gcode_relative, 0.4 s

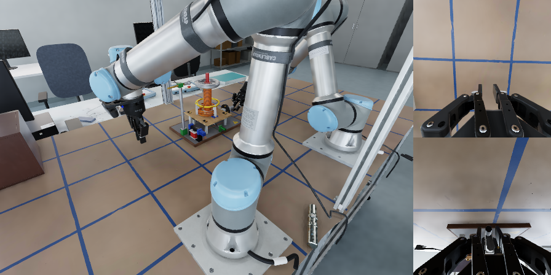R 575 -230 44, -2 71 -71, -100 -3 0, 32. L 437 433 158, 0 0 -100, 100 4 0, 27. Camera -235 641 579, 66 -52 -54, -63 -78 -1

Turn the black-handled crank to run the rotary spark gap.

T1 G91 G1 X-0.9 Y1.1 Z-0.3 A0.0 B0.0 C0.0 S30.9
T2 G91 G1 X0.0 Y0.0 Z0.0 A0.0 B0.0 C0.0 S27.3
